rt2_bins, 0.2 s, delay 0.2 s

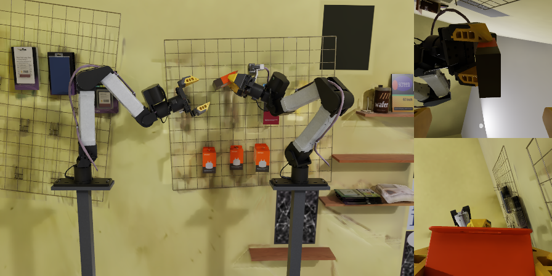R 156 -147 572, 10 92 38, 95 3 -32, 55. L 128 -34 523, 18 -90 39, 25 43 87, 93. Camera -1370 -4 667, 98 -4 -21, -3 -100 1

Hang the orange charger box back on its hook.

0 130 124 107 115 141 110 132 129 127 129 128 128 128 0
